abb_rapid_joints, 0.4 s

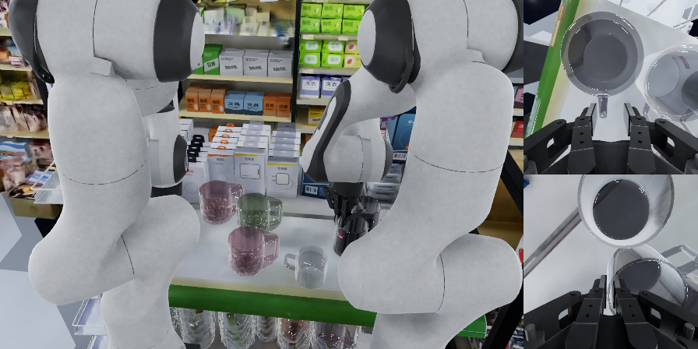R joints 9 7 2 -152 4 161 5, 423 -145 75, 3 3 -100, -67 -74 -5, 7. L joints 40 -11 -37 -168 -13 158 -141, 324 276 89, -2 3 -100, 93 36 -1, 32. Camera -472 -45 838, 81 10 -58, 12 -99 0
T_ROB_R: MoveAbsJ [9.2,6.7,2.0,-152.0,3.6,160.7,5.2], vmax, fine, tool0;
T_ROB_R: g_MoveTo 6.6;
T_ROB_L: MoveAbsJ [40.0,-11.1,-37.2,-168.2,-12.5,157.7,-141.0], vmax, fine, tool0;
T_ROB_L: g_MoveTo 31.8;

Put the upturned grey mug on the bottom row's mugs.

T_ROB_R: MoveAbsJ [10.3,-7.0,3.1,-151.7,3.5,146.1,8.5], vmax, fine, tool0;
T_ROB_R: g_MoveTo 0.3;
T_ROB_L: MoveAbsJ [31.2,-31.6,-26.2,-165.1,-19.1,130.5,-127.5], vmax, fine, tool0;
T_ROB_L: g_MoveTo 31.7;
